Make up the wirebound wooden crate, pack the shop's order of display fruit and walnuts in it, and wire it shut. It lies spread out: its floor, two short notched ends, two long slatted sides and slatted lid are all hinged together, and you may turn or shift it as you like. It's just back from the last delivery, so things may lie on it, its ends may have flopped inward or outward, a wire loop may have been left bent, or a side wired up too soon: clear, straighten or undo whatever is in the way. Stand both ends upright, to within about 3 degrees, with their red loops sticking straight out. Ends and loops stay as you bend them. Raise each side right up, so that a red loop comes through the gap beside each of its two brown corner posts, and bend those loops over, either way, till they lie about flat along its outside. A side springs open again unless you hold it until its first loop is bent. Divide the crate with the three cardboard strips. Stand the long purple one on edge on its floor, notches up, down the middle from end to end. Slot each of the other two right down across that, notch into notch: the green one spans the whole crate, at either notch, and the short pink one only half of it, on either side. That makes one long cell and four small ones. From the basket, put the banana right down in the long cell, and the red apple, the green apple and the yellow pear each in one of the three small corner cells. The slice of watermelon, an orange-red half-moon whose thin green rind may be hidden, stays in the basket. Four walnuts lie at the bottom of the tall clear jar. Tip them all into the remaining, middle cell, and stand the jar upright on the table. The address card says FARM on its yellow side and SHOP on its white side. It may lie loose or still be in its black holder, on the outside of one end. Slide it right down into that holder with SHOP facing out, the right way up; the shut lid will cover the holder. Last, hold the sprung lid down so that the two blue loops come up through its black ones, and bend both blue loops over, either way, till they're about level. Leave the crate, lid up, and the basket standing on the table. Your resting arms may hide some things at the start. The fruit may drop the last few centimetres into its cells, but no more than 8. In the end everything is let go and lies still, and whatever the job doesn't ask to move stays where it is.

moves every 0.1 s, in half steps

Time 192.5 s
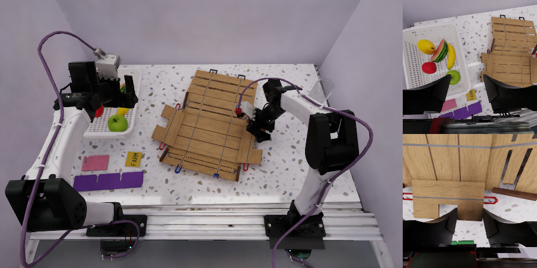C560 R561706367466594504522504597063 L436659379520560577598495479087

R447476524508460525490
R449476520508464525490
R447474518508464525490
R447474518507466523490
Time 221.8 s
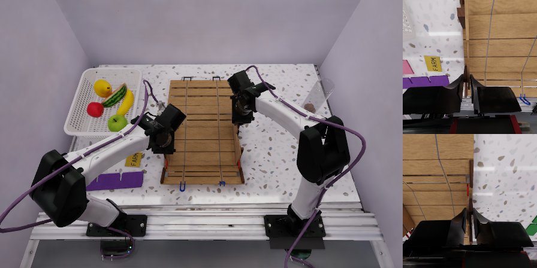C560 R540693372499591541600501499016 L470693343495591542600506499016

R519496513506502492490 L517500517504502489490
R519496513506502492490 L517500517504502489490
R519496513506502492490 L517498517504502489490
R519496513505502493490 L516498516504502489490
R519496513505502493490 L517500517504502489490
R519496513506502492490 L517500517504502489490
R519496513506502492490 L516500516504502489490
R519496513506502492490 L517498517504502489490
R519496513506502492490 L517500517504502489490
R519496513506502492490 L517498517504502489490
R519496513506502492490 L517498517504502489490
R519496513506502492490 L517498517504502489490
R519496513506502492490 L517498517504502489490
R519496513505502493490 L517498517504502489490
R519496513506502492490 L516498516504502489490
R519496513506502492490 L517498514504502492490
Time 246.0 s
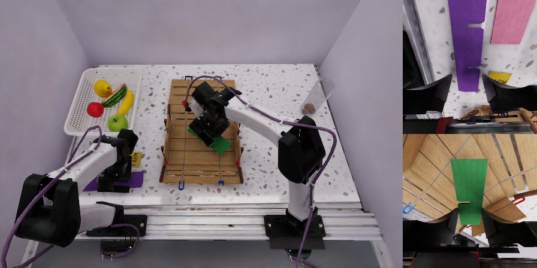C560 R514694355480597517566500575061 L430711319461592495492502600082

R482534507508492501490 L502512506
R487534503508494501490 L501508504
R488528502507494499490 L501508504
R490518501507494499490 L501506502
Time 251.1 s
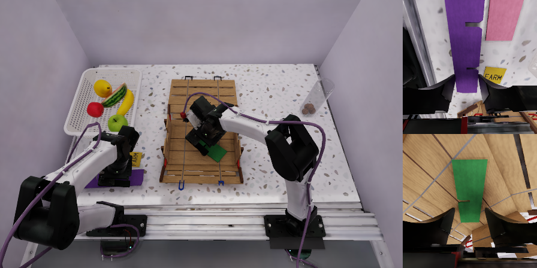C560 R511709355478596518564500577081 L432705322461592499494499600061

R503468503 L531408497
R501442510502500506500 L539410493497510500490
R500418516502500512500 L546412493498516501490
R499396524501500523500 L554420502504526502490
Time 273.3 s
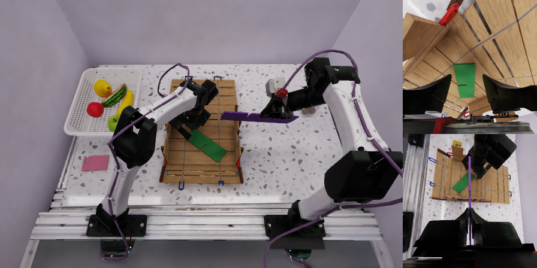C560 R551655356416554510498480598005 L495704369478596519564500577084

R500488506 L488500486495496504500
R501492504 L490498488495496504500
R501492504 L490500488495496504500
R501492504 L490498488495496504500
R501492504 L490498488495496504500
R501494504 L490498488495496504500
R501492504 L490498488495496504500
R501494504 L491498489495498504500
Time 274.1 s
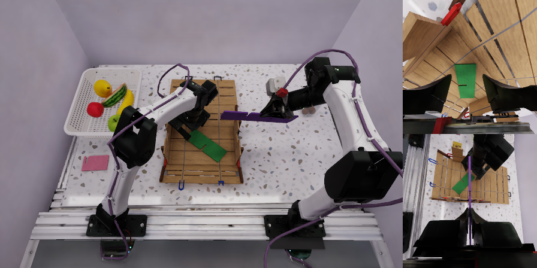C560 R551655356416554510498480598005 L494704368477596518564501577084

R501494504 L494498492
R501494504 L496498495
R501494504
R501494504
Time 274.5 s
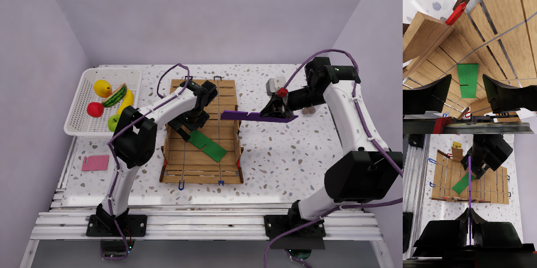C560 R551654356416553510498480598005 L494704367476596516563502577084

R503494503
R503496503
R503496503
R503496503
R503496503 L501498504
R501496502 L500500503
R501496502 L498502504
L498508504
L495514504
L495522504
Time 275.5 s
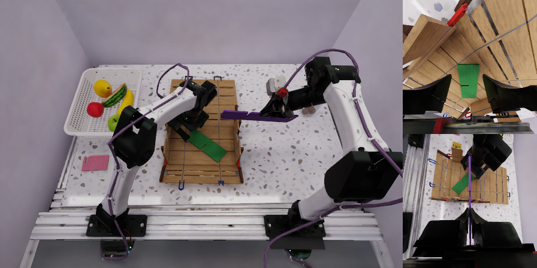C560 R551654356416553510498479598005 L493704367476596516563503577084

L496528501
L498526504
L501526504
L501528504
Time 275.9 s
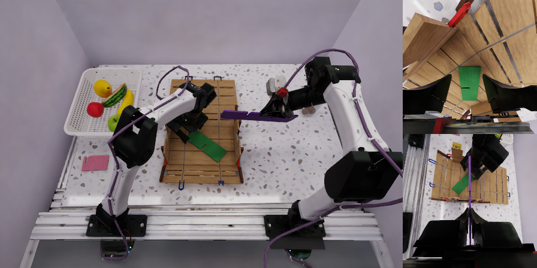C560 R550654356416553510498479598005 L492707367475596515563504578084

L501526504
L501524504
L501520504
L501518504
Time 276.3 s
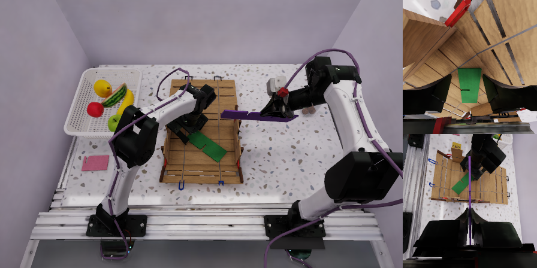C560 R551654356416553510499479598005 L492709367476596515563504578084

L500516503
L500514503
L500512503
L500510503
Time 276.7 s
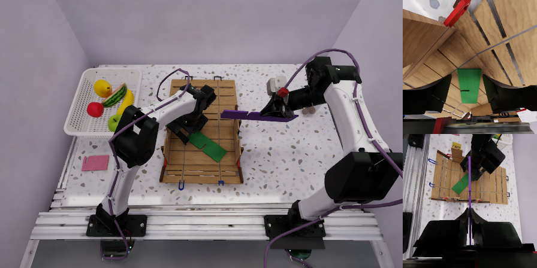C560 R551654356416553510499479598005 L492709367476596516563503578084

L500510503
L500510503
L500510503
L500510503
L498508501
L500504500
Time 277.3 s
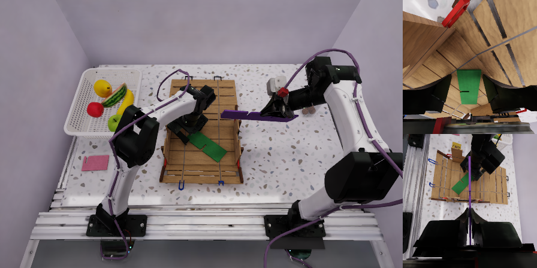C560 R551654356416553510499479598005 L492710367476596516563503578084

L500504500
L500504500
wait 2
L500502500
L500502500500500500465
L500502500500500500465
L499500498500500500473
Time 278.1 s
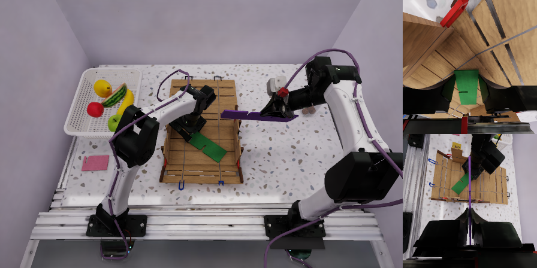C560 R551654356416553510499479598005 L493710368476596516563502578061

L497500497500500500489
L497494497500500500489
L497488497500500500489
L498468494502500496490
L499450493504502492490
L497424487510502481490
L497396481517502470490
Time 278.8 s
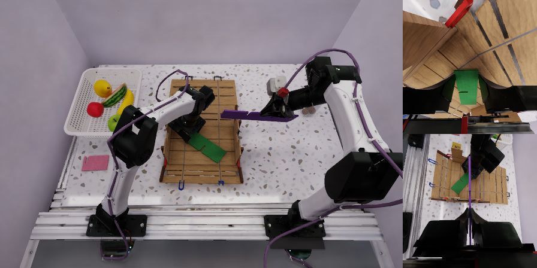C560 R551654356416553510499479598004 L491709366477596516563502578061

L503370479526504457490
L515356487534506448490
L523388496529506457490
L523400496529510457490
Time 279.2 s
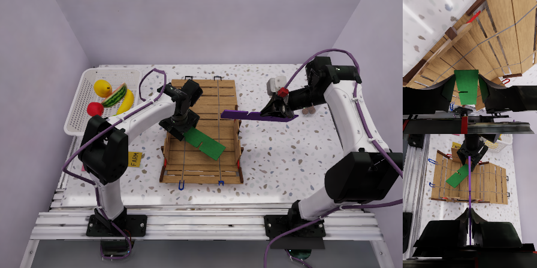C560 R551654356416553510499479598004 L490692362495596527561481577061

L523408493531512456490
L517400483533514452490
L520372486540514445490
L526354494548516442490
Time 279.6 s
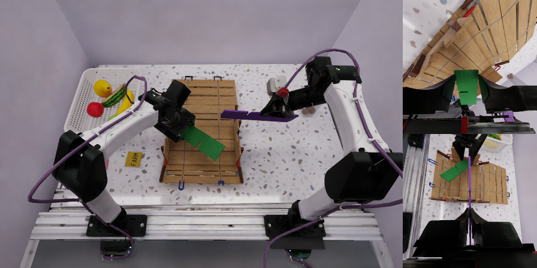C560 R551654356416553510499479598004 L489683358512592538558462572061

L526360491549518443490
L525368487547520447490
L525372487547522450490
L525368487551524452490
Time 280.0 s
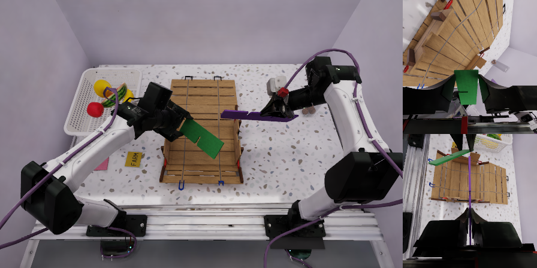C560 R551654356416553510499479598004 L489668355533579552551439560061

L524364485552524453490
L523360483556526455490
L521356482556526455490
L520358480559526458490
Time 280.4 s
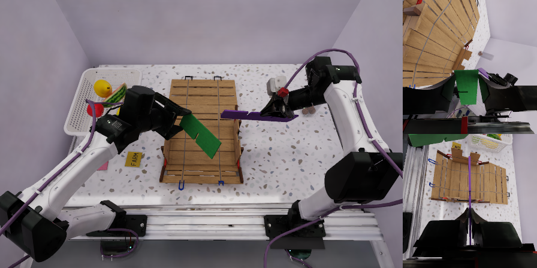C560 R551654356416553510499479598004 L489655352550560563542420543061

L518358477560528460490
L518366477558526464490
L516372479555526466490
L516392481546522474490
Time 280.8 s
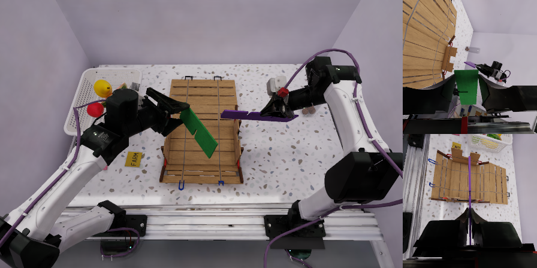C560 R551654356416553510499479598004 L489642350561539568533408523061

L516410484540518479490
R497502500 L514430486530514486490
R493502498500498500496 L511444488525512489490
R471504488497492500496 L508448488521510490490
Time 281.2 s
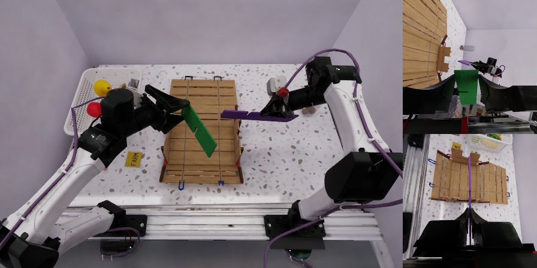C560 R551654356416553510499479598004 L490638350565532569530406516061

R448504478496486498496 L508450488521510490490
R425506469493480498496 L507452489519508492490
R409508464490476498496 L507454489519508492490
R411510463490476498496 L507456489519508492490
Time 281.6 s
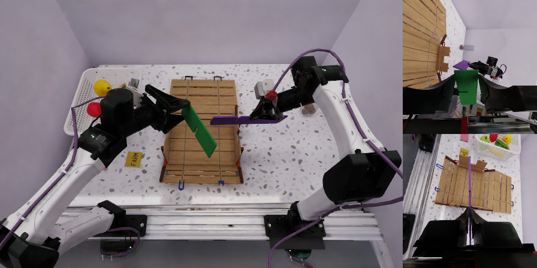C560 R540654352415553500488480597005 L490638350566532568530406516061

R415510464489478496496 L508458491519508492490
R415512467489478496496 L508462491519508492490
R412514470488478495496 L509464492519508492490
R432518481488484495496 L509462492519508492490
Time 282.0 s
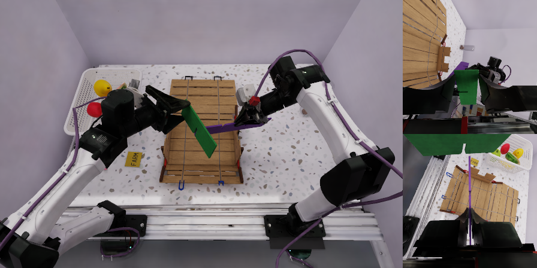C560 R527653345416552487474483595004 L490639350566532568530406516061

R432524484486486493496 L509466492519508492490
R435526484488486492496 L510466494519506492490
R426522481489484493496 L513468494519506492490
R428520477490482495496 L515462496521506490490
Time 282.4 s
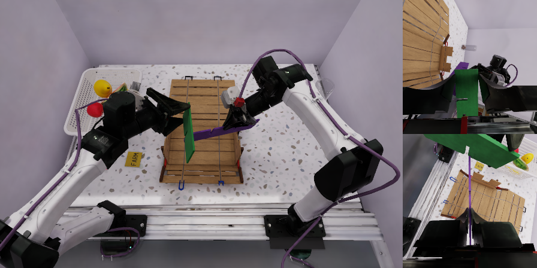C560 R518654342418554478467487594005 L490642350565533568531406516061

R449518483492488496496 L515456496522506489490
R456514488493490495496 L513458497519506489490
R465514496495494497496 L513462497518506490490
R465516496493494495496 L513464494518506490490
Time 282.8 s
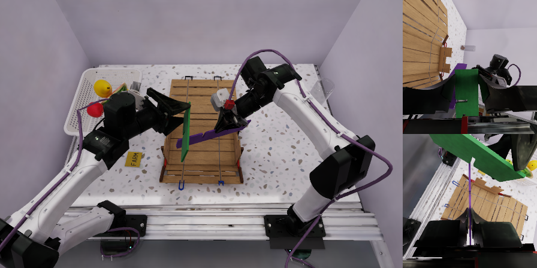C560 R513654340420553473462488592005 L491642350566531569530406514061

R468520493493494495496 L513466494516506491490
R469520492493494495496 L513468494516506491490
R472520495493496495496 L513464494516506491490
R475518498493496495496 L513464494516506491490
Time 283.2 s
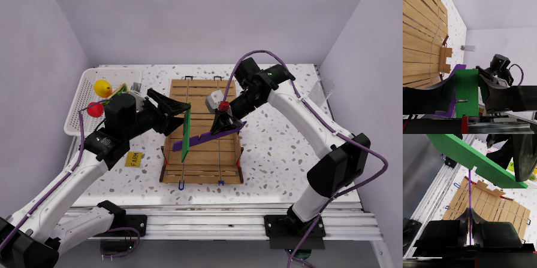C560 R510654338421553470459490591004 L491643350566531569530406514061

R475518498495496497496 L515466496516506491490
R476518499495496497496 L515468496516506491490
R479518497495496497496 L515468496515506493490
R483518499495498497496 L515466493515506493490
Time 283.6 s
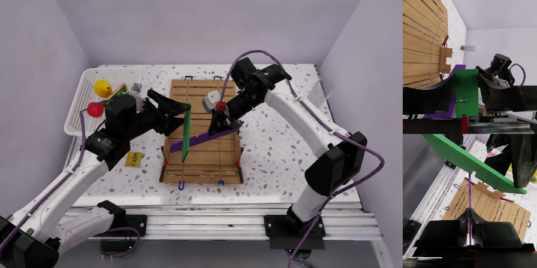C560 R508654338421553469458490590004 L491643351566531569530405514061

R486518499495498497496 L515464493515506493490
R487518500495500497496 L515464493515506493490
R487516500496498495496 L515464493515506493490
R487516500496498495496 L515464493515506493490
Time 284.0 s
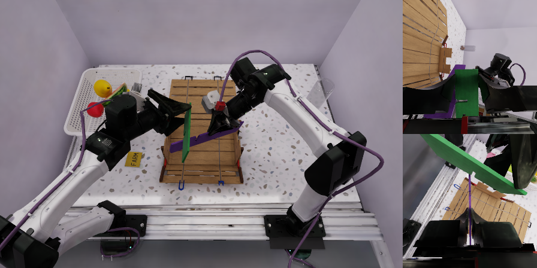C560 R508654338421553469458490590004 L491643350566530569529405513061

R489518499496498495496 L512466495515506493490
R490520498495498497496 L507472496510504494490
R490520498493498495496 L503480497507502496490
R490520498493498495496 L500486497
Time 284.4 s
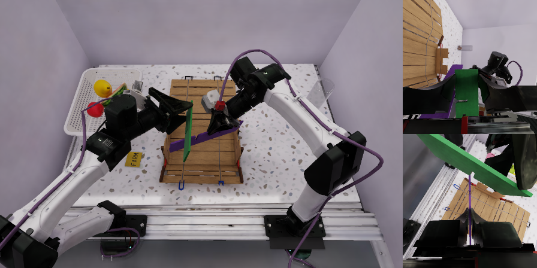C560 R508654338421553469458490590004 L493640351568526569527404509061

R490520498493498495496 L500490497
R490520498495498497496 L500490494
R492518496495498497496 L499490496
R492516496496500495496 L499490496
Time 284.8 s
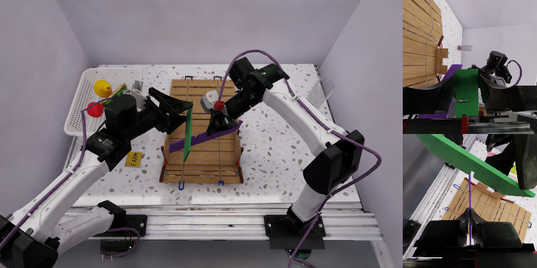C560 R507655339422553468458491590004 L493640351568525569527404509061

R493514495 L500490494
R493514495 L500490494
R493514498 L499490496
R494514500 L500490494
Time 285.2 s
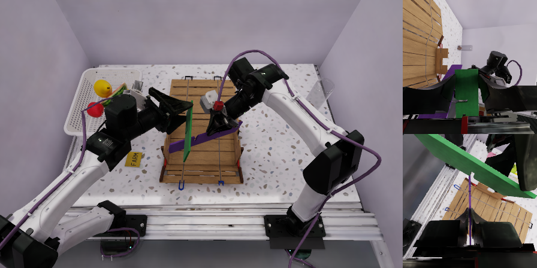C560 R507655338422553468458492590005 L493640350568525569527404508061

R494514500 L500490494
R494514500 L499490496
R494514500 L499490496
R494514500 L499490496
R497514500 L499490496
R500514500 L499490496
R501514502 L500490497
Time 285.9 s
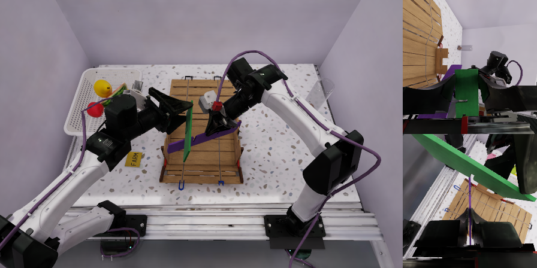C560 R506655338422553468457491590004 L493640350568525569527404508061

R503514500 L500492497
R503514500 L499492498
R503514500 L499494498
R503514500 L500496500
R503512500 L500496500
R503512500 L500496500
R503512500 L498496501503498500490
R503512500 L497494505504494499490
R503512500 L493492514507484499490
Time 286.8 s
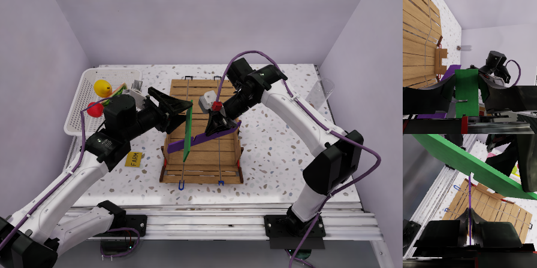C560 R506655338422553468457491590004 L492639350567524570527404507061

R503512500 L491492521509476498490
R503512500 L486494530512466498490
R501508502 L478494539512458498490
R501504502 L473494546512452495490
